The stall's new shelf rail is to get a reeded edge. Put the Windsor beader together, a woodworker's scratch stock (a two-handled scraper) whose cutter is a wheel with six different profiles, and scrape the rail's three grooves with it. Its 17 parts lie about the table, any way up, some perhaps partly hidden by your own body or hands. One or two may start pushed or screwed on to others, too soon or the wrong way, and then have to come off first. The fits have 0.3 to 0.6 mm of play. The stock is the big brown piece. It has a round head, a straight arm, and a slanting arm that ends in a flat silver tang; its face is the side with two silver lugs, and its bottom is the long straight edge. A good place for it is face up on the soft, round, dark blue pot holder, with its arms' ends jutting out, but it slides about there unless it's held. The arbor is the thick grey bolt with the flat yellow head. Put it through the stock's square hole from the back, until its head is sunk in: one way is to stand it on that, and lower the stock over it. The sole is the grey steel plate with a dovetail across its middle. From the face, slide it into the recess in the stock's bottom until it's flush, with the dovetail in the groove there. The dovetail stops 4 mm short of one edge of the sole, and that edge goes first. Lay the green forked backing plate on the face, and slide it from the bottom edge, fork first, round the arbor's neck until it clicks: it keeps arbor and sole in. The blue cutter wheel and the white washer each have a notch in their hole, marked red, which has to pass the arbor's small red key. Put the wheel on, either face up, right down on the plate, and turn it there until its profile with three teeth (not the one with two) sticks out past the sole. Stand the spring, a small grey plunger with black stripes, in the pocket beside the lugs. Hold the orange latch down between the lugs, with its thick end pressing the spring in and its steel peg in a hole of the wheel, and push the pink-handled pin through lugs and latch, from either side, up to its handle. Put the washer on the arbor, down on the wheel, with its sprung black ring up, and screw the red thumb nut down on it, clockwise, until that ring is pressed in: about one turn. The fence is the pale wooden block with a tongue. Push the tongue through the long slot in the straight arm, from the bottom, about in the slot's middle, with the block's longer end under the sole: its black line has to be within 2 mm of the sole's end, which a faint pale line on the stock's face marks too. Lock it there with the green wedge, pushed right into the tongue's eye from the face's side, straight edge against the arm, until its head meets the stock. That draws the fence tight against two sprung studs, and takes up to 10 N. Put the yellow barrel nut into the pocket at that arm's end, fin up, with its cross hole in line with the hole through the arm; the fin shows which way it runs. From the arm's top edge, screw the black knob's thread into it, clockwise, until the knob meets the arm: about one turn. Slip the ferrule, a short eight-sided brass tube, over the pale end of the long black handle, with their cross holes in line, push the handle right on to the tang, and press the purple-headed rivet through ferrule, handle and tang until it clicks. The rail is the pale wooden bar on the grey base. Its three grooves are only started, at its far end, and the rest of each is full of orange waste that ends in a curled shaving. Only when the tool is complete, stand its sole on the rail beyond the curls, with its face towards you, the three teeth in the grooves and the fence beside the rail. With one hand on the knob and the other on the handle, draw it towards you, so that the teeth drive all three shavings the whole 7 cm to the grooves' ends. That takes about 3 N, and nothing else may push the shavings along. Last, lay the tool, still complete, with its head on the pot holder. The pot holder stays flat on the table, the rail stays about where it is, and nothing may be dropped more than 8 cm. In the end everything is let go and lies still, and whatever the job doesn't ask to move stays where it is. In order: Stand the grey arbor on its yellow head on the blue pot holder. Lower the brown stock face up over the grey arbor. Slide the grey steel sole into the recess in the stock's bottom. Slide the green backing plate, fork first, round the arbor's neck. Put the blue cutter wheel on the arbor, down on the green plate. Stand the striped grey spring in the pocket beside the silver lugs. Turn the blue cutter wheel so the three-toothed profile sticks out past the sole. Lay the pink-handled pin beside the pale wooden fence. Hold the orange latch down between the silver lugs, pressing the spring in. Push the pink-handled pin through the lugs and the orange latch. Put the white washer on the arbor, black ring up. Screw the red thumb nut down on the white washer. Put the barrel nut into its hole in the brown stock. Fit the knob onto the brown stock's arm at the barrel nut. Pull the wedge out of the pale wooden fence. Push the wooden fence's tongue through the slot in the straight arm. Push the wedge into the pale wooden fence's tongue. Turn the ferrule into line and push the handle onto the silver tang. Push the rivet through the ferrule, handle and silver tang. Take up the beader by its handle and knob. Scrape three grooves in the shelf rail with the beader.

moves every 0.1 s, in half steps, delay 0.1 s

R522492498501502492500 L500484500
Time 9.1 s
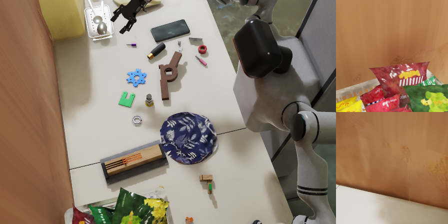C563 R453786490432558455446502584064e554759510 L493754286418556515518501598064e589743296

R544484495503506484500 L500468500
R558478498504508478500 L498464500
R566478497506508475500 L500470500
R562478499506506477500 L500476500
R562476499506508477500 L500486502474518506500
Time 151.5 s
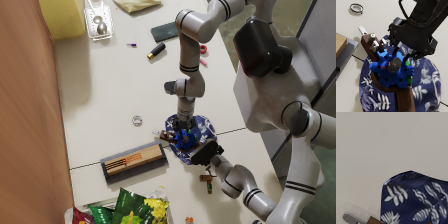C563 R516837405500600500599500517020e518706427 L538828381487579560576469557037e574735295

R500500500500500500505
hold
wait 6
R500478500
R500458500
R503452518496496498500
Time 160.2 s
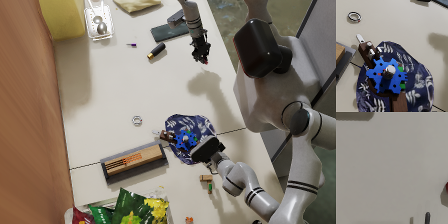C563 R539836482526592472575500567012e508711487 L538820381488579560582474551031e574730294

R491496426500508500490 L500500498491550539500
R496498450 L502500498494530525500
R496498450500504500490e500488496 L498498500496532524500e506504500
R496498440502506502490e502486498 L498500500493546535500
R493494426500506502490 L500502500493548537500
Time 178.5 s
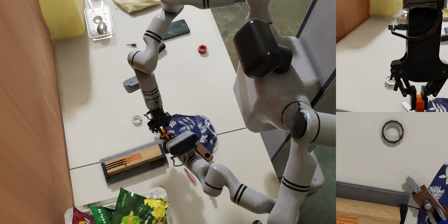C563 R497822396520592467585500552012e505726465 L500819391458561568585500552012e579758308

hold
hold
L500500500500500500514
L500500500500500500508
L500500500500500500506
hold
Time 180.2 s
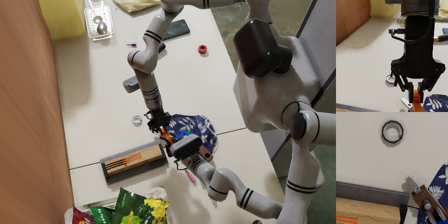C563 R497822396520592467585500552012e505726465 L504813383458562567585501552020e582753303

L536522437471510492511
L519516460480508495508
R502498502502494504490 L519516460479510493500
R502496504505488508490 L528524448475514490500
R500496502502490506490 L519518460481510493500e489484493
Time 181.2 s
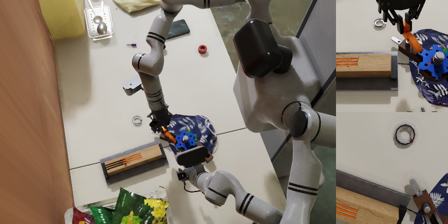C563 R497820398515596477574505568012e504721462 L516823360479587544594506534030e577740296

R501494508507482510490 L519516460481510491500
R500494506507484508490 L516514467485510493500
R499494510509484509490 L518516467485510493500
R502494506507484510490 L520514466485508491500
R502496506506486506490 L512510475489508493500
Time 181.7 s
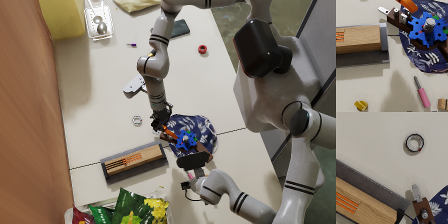C563 R498819399509598484561507579012e504718458 L521827350489594531597503525030e573736296

R500496506506486506490 L509508479492506495500
R500496506506486506490 L511508485494506496500
R504496506506486506490 L509506485494506496500
R502498506506486506490 L509506485494504496500
R504498504506490504490 L505504490
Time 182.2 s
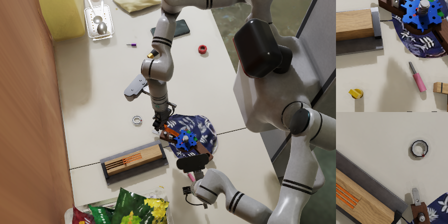C563 R497818400506599490551506586012e505715455 L523829346493596526598501520030e571735296

R503496508508484505490 L506504496
R503494510513474509490 L504502498
R503494508511476509490
R504496506508482505490
R502498506506492502490
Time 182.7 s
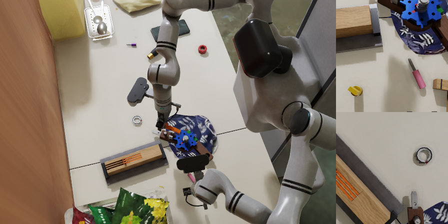C563 R498817402501600498536501593012e506713451 L523829345494596526598501520030e571735296

hold
hold
hold
hold
L500484502
L500468500
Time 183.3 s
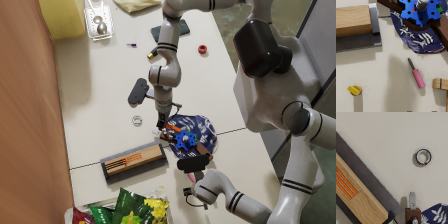C563 R498816402501600500535500594012e506713450 L524829345494597526598500520030e571734296

L496462500
L498464498
L498478500497540510500
L496492498493580521500
L498498500494588523500
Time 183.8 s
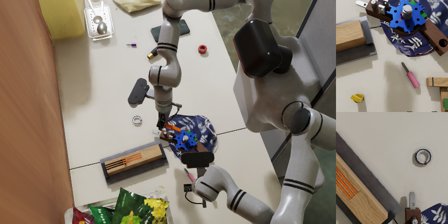C563 R498816402501600500535500594012e506713450 L524822345494597525599509489030e570730295

L498498500496588522500
L498498500496588522500e504506500
L498500498496588524500e504508500
L500502500496588524500
L498500500496588522500
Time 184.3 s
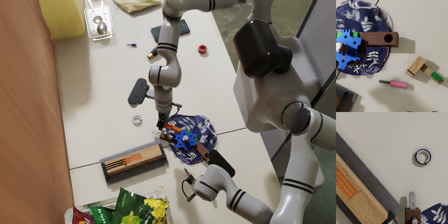C563 R498816402501600500535500594012e506713450 L524822346495597526552525418030e570730295

L498500500496588522500
L496498500496586524500
L498498500496588524500
L498500500496588522500
L498500500496588522500e500510502
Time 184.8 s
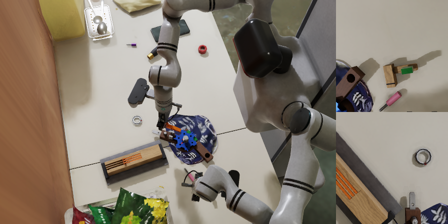C563 R498816402501600500535500594012e506713450 L524822346495597526467523408030e569730295

L496498500496588524500e504510502
L496504524493556515500
L491506547488524507500
L487506563488520507500
L486506557488518507500
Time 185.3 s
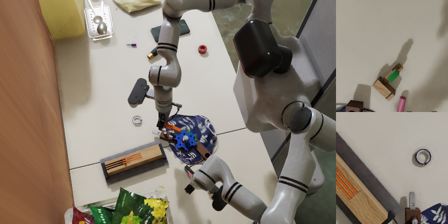C563 R498816402501600500535500594012e506713450 L523823353495598520427510432030e564732299

L488504549490516505500
L489502539494514504500
L492502531494510502500
L496502524494506502500
L494502523496506502500
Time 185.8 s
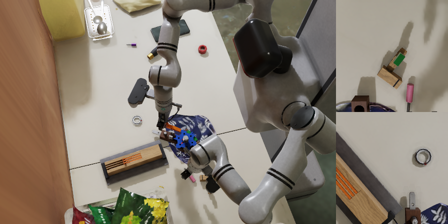C563 R498816402501600500535500594012e506713450 L521824362494599514421504439030e554734305

L495502518498506500500
L495502516498504500500
L495502514496504502500
L495502514496506502500
L497500512
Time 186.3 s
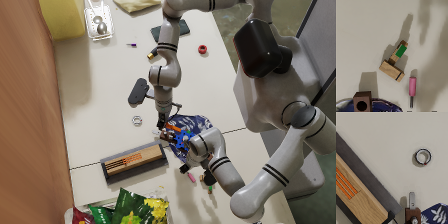C563 R498816402501600500535500594012e506713450 L520824365493599512418501442030e550735309

L498500506
hold
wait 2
L503522492
L511544481
L518554477
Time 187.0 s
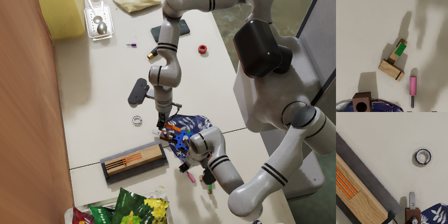C563 R498816402501600500535500594012e506713450 L521829364493599511418501443030e551737309

L517550481
L513542485
L508524493
L504520498
L502522498
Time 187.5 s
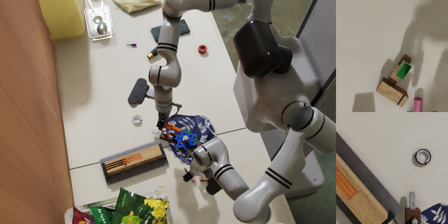C563 R498816402501600500535500594012e506713450 L523838361493599511418501443030e555742308

L504522498
L502518500
L500516502
L498514502
L498514504
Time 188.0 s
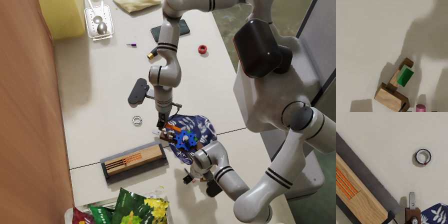C563 R498816402501600500535500594012e506713449 L524842360493599511418501443030e556744308

L500512504
L500510504
L500506502
hold
hold
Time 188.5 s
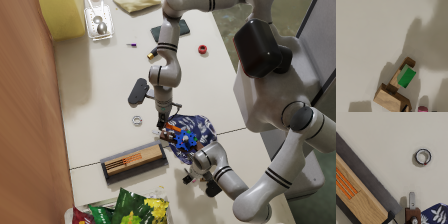C563 R498816402501600500535500594012e506713449 L524844361493599511418501443030e556746309

hold
L500502500500502500469
L500500500500502500469
L500500500500500500481
L500500500500500500488
L500500500500500500488
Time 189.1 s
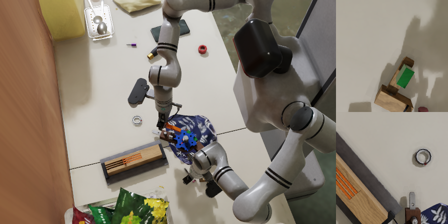C563 R498816402501600500535500594012e506713452 L524844361493599511418501443012e556745309

L500500500500500500488
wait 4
R500506500492500505490 L500480500
R500512500484500507490 L500460500
R496518504478500508490 L494452506502506504490
R492520505473500510490 L493454511503512508490
R494528506480500507490 L490468523505522512490
R494534504488500505490 L486480533507530516490
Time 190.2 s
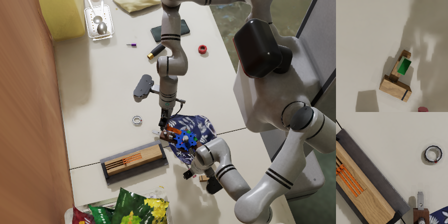C563 R498822402494598483534518592012e504714460 L523835364490598515413499451012e556741307

R498536498494500502490 L487484537509532519490
R506538500 L489486537509530519490
R504522498 L489486535505530520490
R502508500 L489484537505530520490
L489484539505530520490
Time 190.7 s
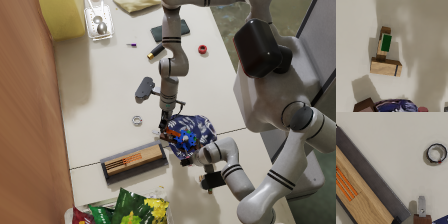C563 R498828402493598480534521592012e504718462 L520830374479594526404485478012e558741305

L489486537506528522490
L489484539504528524490
L491484541504528522490
L489484543504530524490
L489486541504528524490
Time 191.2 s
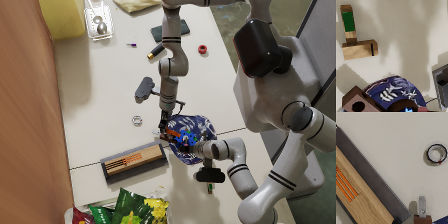C563 R498828402493598480534521592012e504718462 L517826384468588536406465503012e559742305

L491486541502526524490
L493486537502524522490
L496490526501516516490
L495492518501512512490
L495492520501514512490
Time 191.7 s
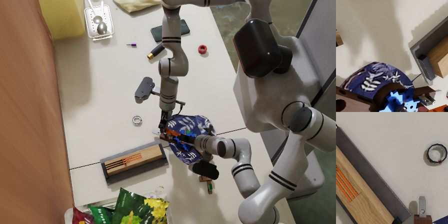C563 R498828402493598480534521592012e504718462 L515824392461581543415450519012e561745306

L495492518501512512490
L497494514501510510490
L499496512501508508490
L497496512501506508490
L497496514499508508490
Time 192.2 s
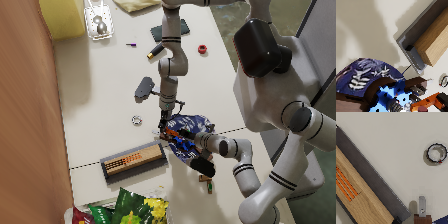C563 R498828402493598480534521592012e504718462 L514822395458578547422443525012e561746306

L497496514499508508490
L499496508500504506490
Le508508499
hold
hold
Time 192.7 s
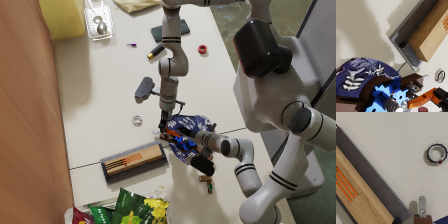C563 R498828402493598480534521592012e504718462 L514822397457576548425440528012e562748307

hold
hold
R500504500
R500508500
R502508500
R502504502
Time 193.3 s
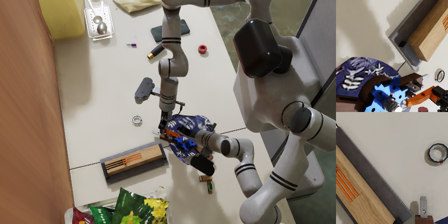C563 R498829402493598480534521592012e504719462 L514822397457576548425440528012e562748307

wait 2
R500504502
R500508502
R500508504
R500506506
R500504504510502497490
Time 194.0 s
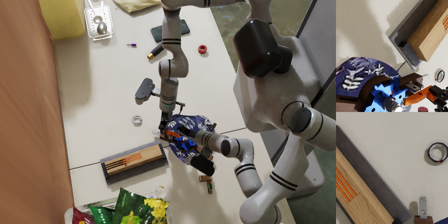C563 R498830402493598480534521592012e504720460 L514822397457576548425440528012e562748307

R500504502518502493490
R504502496522500492490
R506502496522500492490
R508502493518498493490
R506504496514500493490
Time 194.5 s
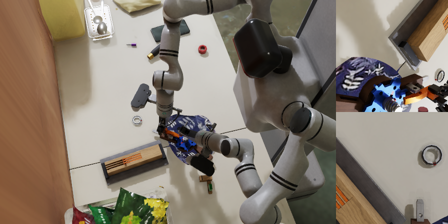C563 R497831403498600497535503594012e506722451 L514821397457576548425440528012e562748307

R506506496506500496490
R506506496
R502506498
R500508498
R500506498
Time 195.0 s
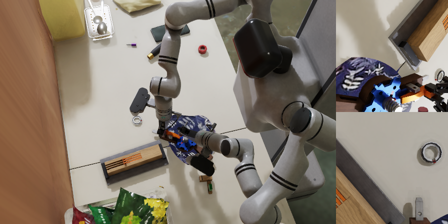C563 R498833402500600500535500594012e507724447 L514821397457576548425440528012e562748307

hold
hold
hold
R502502500502500502490
R502502500502500506490
hold
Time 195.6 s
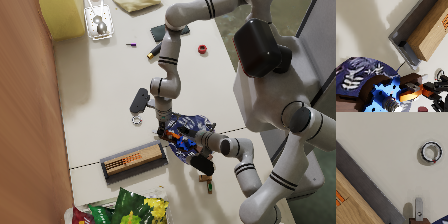C563 R498833402499600500536500593012e507724446 L514821397457576548425440528012e562748307

hold
hold
hold
L485512485496498500490
L470522468492494503490
L457530455488492505490
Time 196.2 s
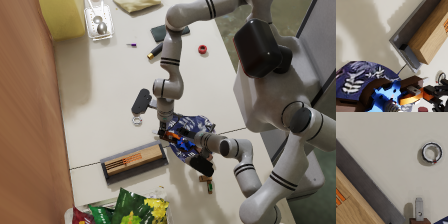C563 R498833402498600501535500594012e508723446 L511824394455577545425440528012e562748307

L457528457488492505490
L465522466490494505490
L472518476494496504490
L476518480494496502490
L481516481494496502490e509516507
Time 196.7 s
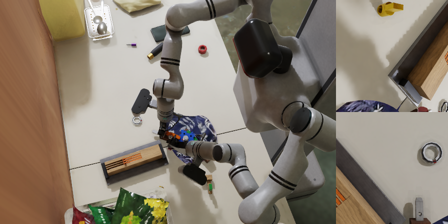C563 R498833402498600501535500594012e508723446 L503830385451579537425440528012e562749308

L483510487e510518505
L489512489498496500490
L492510499
L492510507
L492510507
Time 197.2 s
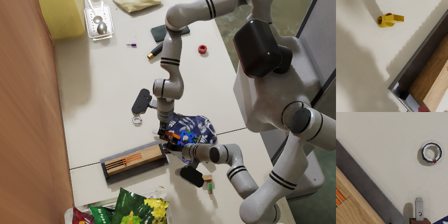C563 R498833402498600501535500594012e508723446 L500833384449579534425440529012e563752310

L492510507
L494508506
L496504504e505512508
Le506510506
hold
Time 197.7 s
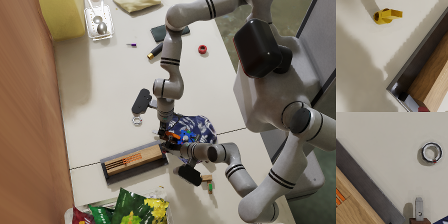C563 R498833402498600501535500594012e508723446 L499834386449579534426440529012e563754311

L500502498
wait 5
L502500502
L503500508
L505500512
L505498514
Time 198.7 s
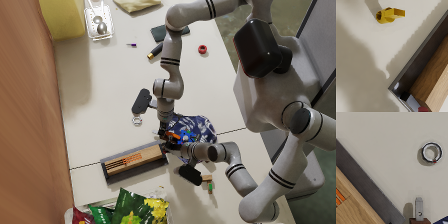C563 R498833402498600501535500594012e508723446 L499834386449579534425440529012e563755312

L503500508
L502500504
hold
hold
L502498506
L503498510
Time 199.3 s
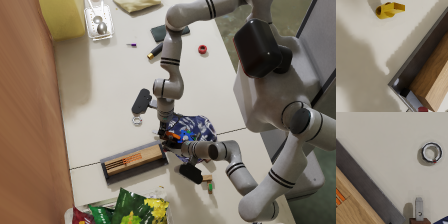C563 R498833402498600501535500594012e508723446 L500834387449579534425440529012e563756313

L505500512
L505500512
L503498508
L502498504
L502498504
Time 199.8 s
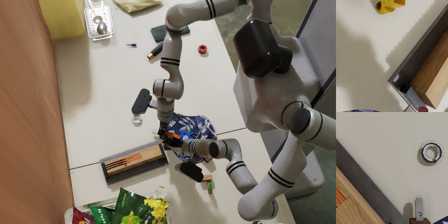C563 R498833402498600501535500594012e508723446 L500834388449579534425440529012e563757314

L500498504
L500500504
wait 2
L503498508
L505500514
L505500516
L505498514
L505498512
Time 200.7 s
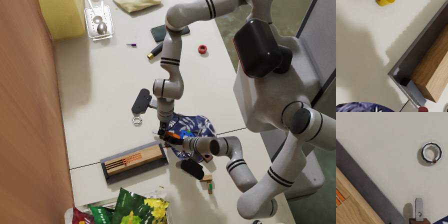C563 R498833402498600501535500594012e508723446 L501834391449579534425440529012e563758315

L505500514
L503500510e509514509
Le508510505
hold
hold
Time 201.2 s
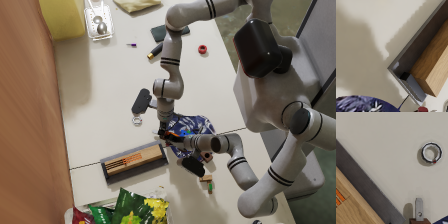C563 R498833402498600501535500594012e508723446 L502834393449579534426440529012e564760317

hold
L500500502
L502500502
L502498502
hold
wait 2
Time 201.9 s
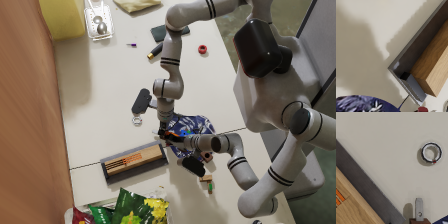C563 R498833402498600501535500594012e508723446 L502834393449579534425440529012e564760317

L500500500
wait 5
R500500500500500500514 L500500500500500500514
R500500500500500500507 L500500500498500500507
R500500500500500500505 L500500498498500500505
L498502494
L498502494
L500502494
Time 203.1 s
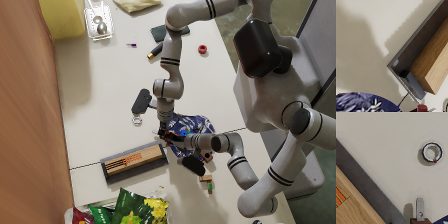C563 R498833402498600500535500594019e508723446 L502834394449579534426440529019e564760317

L500502496
hold
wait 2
R500482500 L511482491
R500462500 L525464484
R488450505500496502500 L530450470510496495500
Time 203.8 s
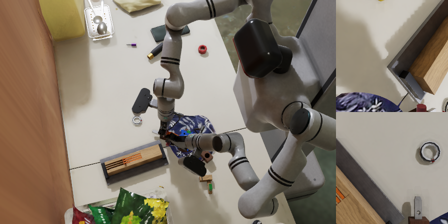C563 R499830402498600501535500594019e507722447 L505830392449579534426440530019e566757313

R479450514500494502500 L529446460520494493500
R460474529500486506537 L523452454523492490500
R447498542501480510537 L521458456525490488500
R451510544501484508526 L515466463521492490500
R451510544501484508508 L515464463521492488500
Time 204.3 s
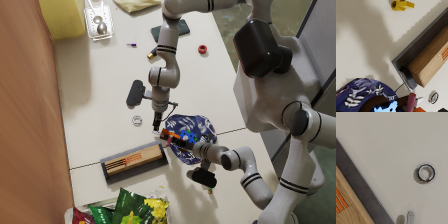C563 R490825410493600501522500598054e505717453 L511819383453575547419442513019e573743300

R445510546503480508500 L517456463527492486500
R457508539502484506500 L511462465521494490500
R464506529500490506500 L511460459521492490500
R470506526500490506500 L517454463525492486500
R479504520502494504500 L499464464516492493500
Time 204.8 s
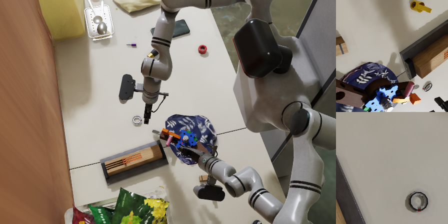C563 R480827418487599501508500600056e504717459 L519810376461569561411454495019e574722293

R491502509 L484460471510496499500
L505468482516498493500
L503482486506504502500
L504496496515480479500
L502498502531452452500
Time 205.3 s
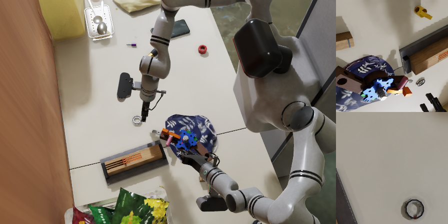C563 R478827419487599502507499600056e504717460 L517804371460565565409464480019e570707294

L498496502534446445500
L500498502534446445500
L500498502534446445500
L500498500536444445500
L500500500534446445500
